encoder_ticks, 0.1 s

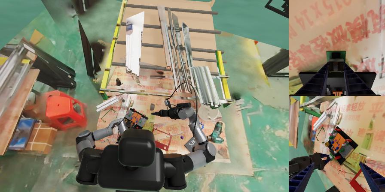R joints -28 -57 16 -103 -95 69 -73, 386 -144 226, 22 70 -68, 20 -71 -67, 102. L joints -34 35 -56 -107 37 87 -129, 266 102 21, 1 0 -100, 46 89 0, 34. Camera 10 -49 1379, 42 1 -91, 5 -100 1
1732,1400,2226,880,963,2831,1212,102,1658,2443,1411,830,2468,3032,578,34

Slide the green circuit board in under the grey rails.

1732,1400,2226,880,963,2831,1212,103,1657,2448,1415,819,2473,3040,576,21
